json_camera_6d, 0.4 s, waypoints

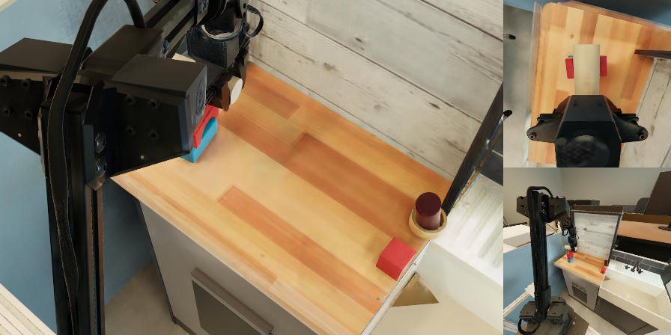R -29 -86 698, -1 53 85, 45 -76 47, 29. Camera 657, 0 -55 -83
{"arm": {"position": [-0.029, -0.086, 0.698], "rotation": [-0.891, -0.389, 0.234, 0.454, -0.756, 0.472], "gripper": 0.029}}

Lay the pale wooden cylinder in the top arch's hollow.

{"arm": {"position": [-0.040, -0.088, 0.709], "rotation": [-0.911, -0.354, 0.213, 0.413, -0.768, 0.490], "gripper": 0.000}}
